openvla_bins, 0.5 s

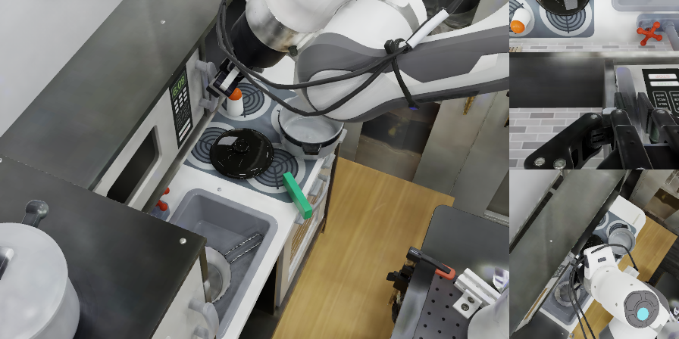R -51 -124 917, -46 34 82, -42 73 -54, 18. Camera 1034, 0 -59 -81

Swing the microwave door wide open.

168 156 109 128 155 166 0
